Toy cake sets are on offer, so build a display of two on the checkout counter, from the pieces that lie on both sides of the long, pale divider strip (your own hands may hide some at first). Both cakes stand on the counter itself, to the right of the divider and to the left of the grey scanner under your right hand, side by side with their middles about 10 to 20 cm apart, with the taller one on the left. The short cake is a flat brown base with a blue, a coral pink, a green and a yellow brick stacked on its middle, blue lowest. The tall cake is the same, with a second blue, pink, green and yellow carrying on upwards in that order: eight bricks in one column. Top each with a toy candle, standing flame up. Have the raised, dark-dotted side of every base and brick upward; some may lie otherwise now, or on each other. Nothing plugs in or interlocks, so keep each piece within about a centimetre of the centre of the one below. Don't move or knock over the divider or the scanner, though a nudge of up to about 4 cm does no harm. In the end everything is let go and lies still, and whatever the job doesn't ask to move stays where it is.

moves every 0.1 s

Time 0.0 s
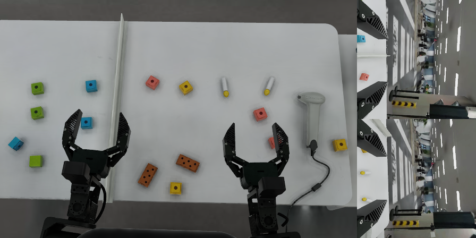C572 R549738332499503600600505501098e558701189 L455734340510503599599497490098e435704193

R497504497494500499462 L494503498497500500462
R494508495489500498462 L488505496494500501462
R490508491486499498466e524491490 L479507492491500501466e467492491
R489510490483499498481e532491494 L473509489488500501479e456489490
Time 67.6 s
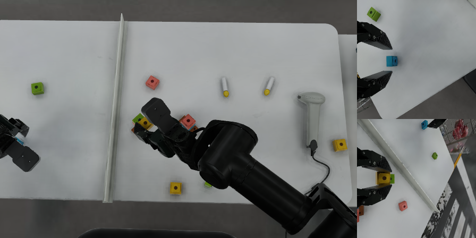C572 R478763336451571551572501569031e573698253 L385778325487599511437501422055e375652259

R487506514 L498522499
R490508512 L497521498500498501500
R493508509 L497517498
R495508507 L498514497
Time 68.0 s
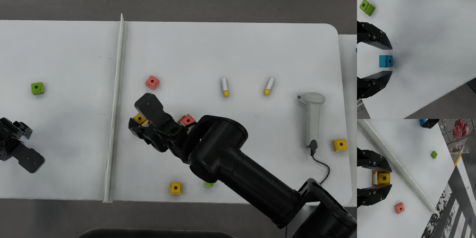C572 R474767340451571551572501569031e568698255 L385785325486598511439500421055e378656262

R497506505 L498510498
R499504503 L499508498
R500502503 L500504498499500499463
R500500502e502497505 L500502498499500499463
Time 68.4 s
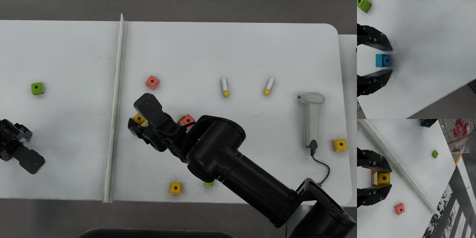C572 R473769340451571550572501569031e567698256 L384788325487599511439500421040e379657263

R500499502e503497505 L499500500500499500471
R502499504 L501500500500500500488
R502499503 L501500499500500500488
R502499503 L502501499500500500488
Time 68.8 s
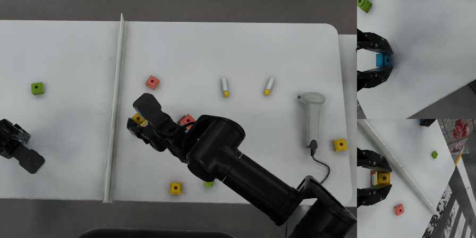C572 R473768341451571550572501569031e567698257 L384788325487599511439500421031e379657263

R501500502501499500522
R501500502501499500522
R501500500500500499518
R500500500500500500508
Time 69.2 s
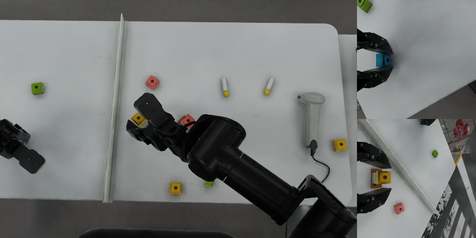C572 R474768341451571551572500570050e568697257 L384788325486598511439500421031e379657263

hold
hold
hold
hold
L502495500
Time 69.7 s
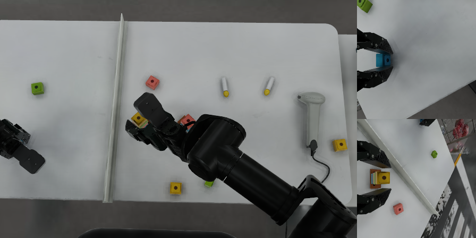C572 R473768341451571551572500570052e568697257 L385788325486598511439500421031e378657263

L503490500
R502495498 L509484503502498498490
R504491496 L514480507504495497490
R507483494 L520480508507492493490
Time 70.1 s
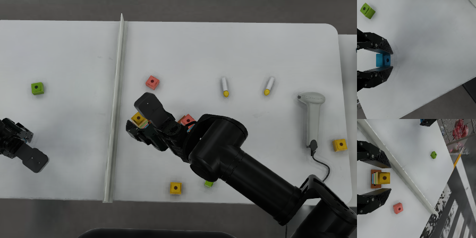C572 R474766340450571551571500570052e570697257 L390782325490599513442505418031e376655260

R509478491500499500500 L523482508510489489490
R516484487500497500500 L522484507510488488490
R524494483501496501500 L524485506509489488490
R529503479500495500500 L524486507509489488490
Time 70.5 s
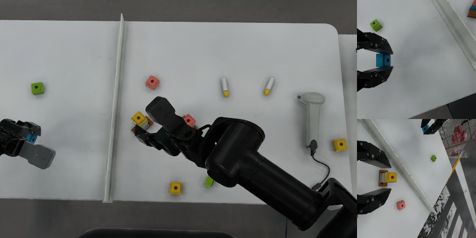C572 R481760334448570549568500573052e580695253 L400776328504597525459525412031e372652253

R528506479500495500500 L524487506508488488490
R527506480500495501500 L523487505507489487490
R528507478500495501500 L524487506508489486490
R528507478500495500500 L522488507507489486490
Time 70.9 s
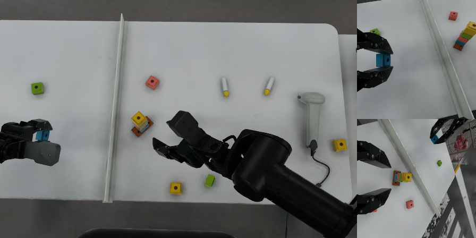C572 R492762326443569545562500578052e592691247 L411772329518591537481540410031e370652249

R528508478500495500500 L523489506506490486490
R528508479500495501500 L523488507506490486490
R528509478500495501500 L524489506505490486490
R528509478500495500500 L524489506505490485490
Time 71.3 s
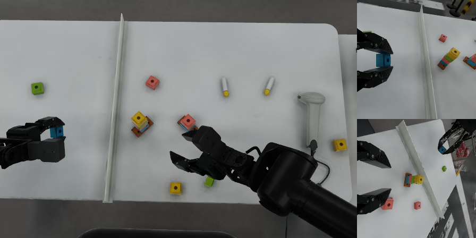C572 R503765318439568541556500583052e603685240 L422767331531583547504548412031e370652247

R528509478500495500500 L523489506505491484490e499506493
R528508479500495501500 L522490506504491484490e500507494
R528509478500496501500 L521491506503491484490
R529510479500496500500 L522492506503492484490
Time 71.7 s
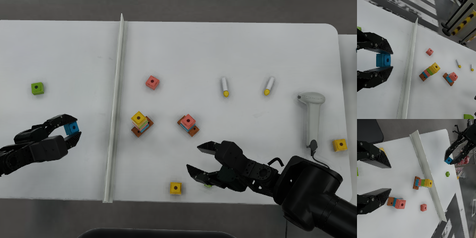C572 R514768309435566537550500586052e610678235 L433763333544571555527548417031e370655245

R529510478500495500500 L523491507503492484490
R529510479500496500500 L523492507502493484490
R529510479500496501500 L523492507502493483490
R522508483500496501500 L522492507502494483490
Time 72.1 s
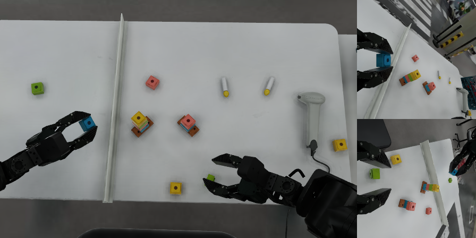C572 R524770301432565534544500590052e615673230 L445759335555557562547540421031e372659247

R517507488 L522493506502494483490
R511504491500499500500 L522493507501494482490
R510504492500498500500 L523493506500495482490
R510504493 L522493507501496483490
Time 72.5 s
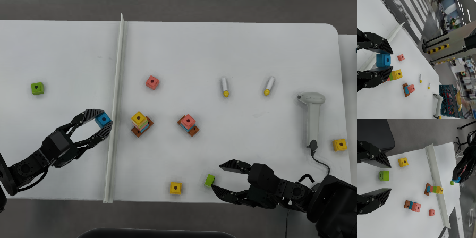C572 R528772298431565532542500591052e617671229 L456755337563540566562525425031e375666249

R509503494 L521494507501497483490
R505502495 L511498505500498490490
R504502495500499500500 L509498504500498492490
R504502496 L511495506500498490490e509515498
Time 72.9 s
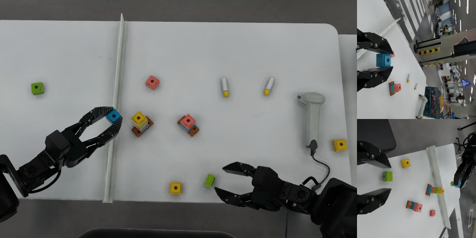C572 R530772296430564532541499591052e617670228 L463753338568529568567513427031e380673251

R505503496 L512497504500499491490e509516498
R503501497 L506497505500498493490
R503501497500499500500 L505497504500499494490
R502501497 L505497504500500495490
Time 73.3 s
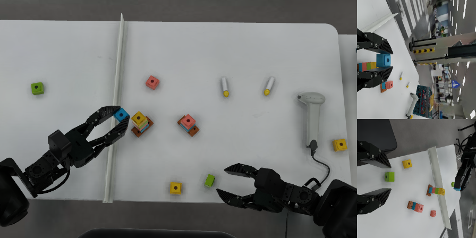C572 R532773295430564531540499592052e617669228 L467752338570522568569505428031e383678250

R503502498 L504498504500499496490
R502501498 L504497504500499495490
R503501497 L505497504500500495490
R502501497 L502498504501499497490
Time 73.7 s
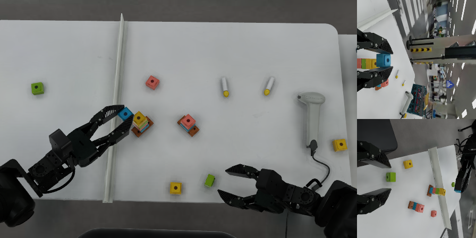C572 R532773295430564531540499592052e618669227 L470751339571518568569500428031e385681251

R501501498 L500499503
L498500502
L497499503
L497498503
L498498503
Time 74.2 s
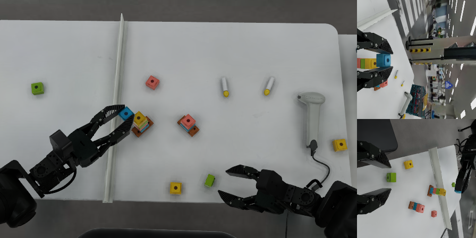C572 R532773295430565531540500592052e618669227 L470751339571517568570500428031e386681251

L498499502
L498499502
hold
hold
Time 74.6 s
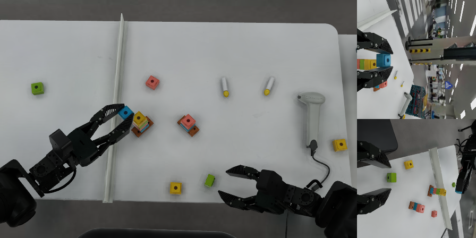C572 R533773294430565531540500592052e617669227 L469751340571517569570500428031e386682251

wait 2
R498504501 L504505501
R495508502500499501500 L508509502
R490514503 L513513502
R488518505 L514516503
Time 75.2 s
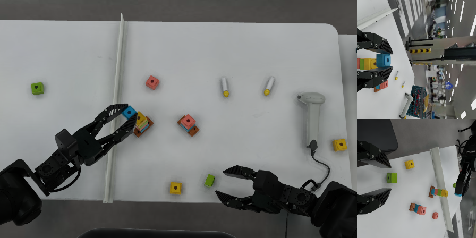C572 R530778295430564530539500592052e615673228 L472755341570517569570500429031e390685252

R488517504 L512516502
R489515504 L509515501
R491513505 L506513501
R492510504 L505511500
